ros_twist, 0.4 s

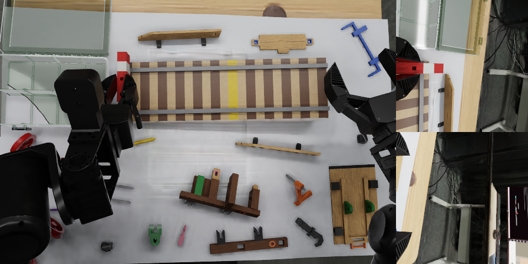R 471 -330 130, 92 26 -29, 27 -96 -3, 94. L 422 76 77, 70 -10 -70, 0 -99 13, 17. Camera 295 -1 699, 7 -10 -99, -1 -100 9

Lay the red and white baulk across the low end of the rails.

right_twist: {linear: {x: 0.000, y: 0.000, z: 0.000}, angular: {x: 0.00, y: 0.00, z: 0.00}}
right_gripper: {position: 0.094}
left_twist: {linear: {x: 0.000, y: -0.001, z: -0.015}, angular: {x: 0.00, y: -0.02, z: 0.02}}
left_gripper: {position: 0.000}
